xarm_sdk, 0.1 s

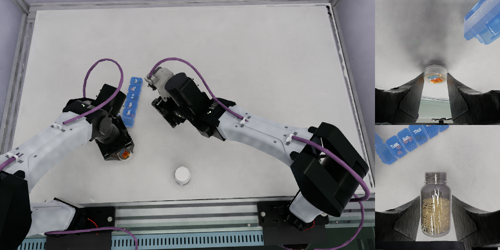R 314 40 63, 48 54 -69, 75 -66 1, 48. L 192 187 19, 1 -4 -100, 45 -89 4, 40. Camera 30 1 795, 30 -1 -95, -3 -100 0
right.set_servo_cartesian([313.5, 40.4, 63.0, 179.5, -46.0, 48.7])
right.set_gripper_position(466)
left.set_servo_cartesian([191.6, 187.4, 18.8, 177.7, 0.4, 26.6])
left.set_gripper_position(386)

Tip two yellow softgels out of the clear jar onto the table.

right.set_servo_cartesian([309.9, 40.6, 51.2, 180.0, -43.7, 48.0])
right.set_gripper_position(292)
left.set_servo_cartesian([182.1, 198.0, 11.6, 180.8, 0.8, 27.3])
left.set_gripper_position(270)
